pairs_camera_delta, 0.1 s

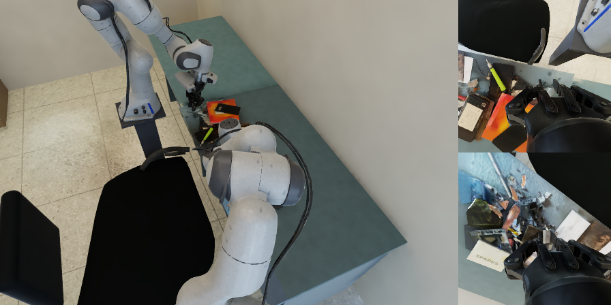R 29 108 1314, 8 62 78, -82 -41 41, 30. L -190 -234 1517, -25 73 63, -57 -64 51, 34. Camera 1112, 0 -63 -78

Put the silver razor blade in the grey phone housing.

R: position x=+1 y=-1 z=+2 rotation rx=+0.0 ry=+0.2 rz=+0.2 grip=+1 | L: position x=+0 y=+0 z=+0 grip=-1
